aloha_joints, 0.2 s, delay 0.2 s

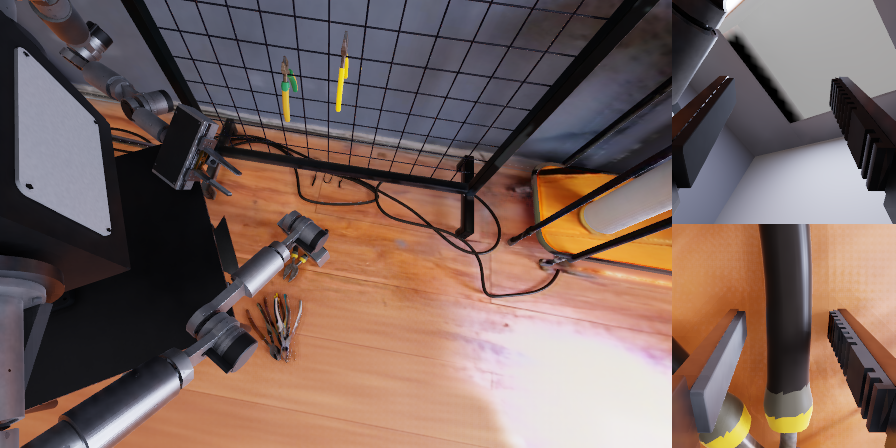R joints 131 -110 -115 -28 1 67 6, 370 -57 14, 10 3 -99, 42 -91 2, 36. L joints -76 -56 -42 129 -37 -3 61, 245 20 422, 53 -85 1, 70 44 57, 42. Camera 317 -353 991, 16 34 -93, 93 -36 3
[-1.323, -0.970, -0.737, 2.245, -0.653, -0.057, 1.069, 0.46, 2.291, -1.920, -2.009, -0.482, 0.018, 1.162, 0.107, 0.39]

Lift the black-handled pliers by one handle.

[-1.323, -0.970, -0.737, 2.245, -0.653, -0.057, 1.069, 0.46, 2.291, -1.920, -2.009, -0.482, 0.018, 1.162, 0.107, 0.00]
